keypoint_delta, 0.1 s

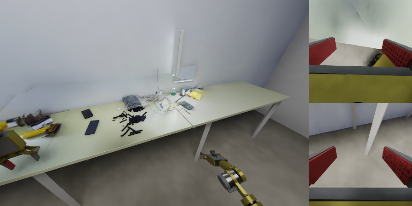R 426 806 512, 2 67 74, 100 -3 0, 83. L -648 542 291, 0 100 1, 88 0 47, 83. Base. Head 0 32. Camera 599, 0 53 85, 100 0 0

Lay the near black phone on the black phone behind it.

R500500500500500500500500500 L500500500 B510498489
